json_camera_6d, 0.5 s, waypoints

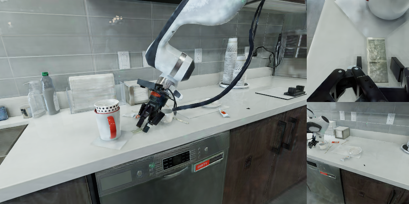R -46 104 646, -49 87 -8, -54 -24 81, 50. Camera 310, -4 -95 -31
{"arm": {"position": [-0.046, 0.104, 0.646], "rotation": [-0.678, -0.442, -0.587, -0.544, -0.236, 0.805], "gripper": 0.050}}

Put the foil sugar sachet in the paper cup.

{"arm": {"position": [-0.047, 0.102, 0.646], "rotation": [-0.677, -0.444, -0.586, -0.542, -0.238, 0.806], "gripper": 0.022}}
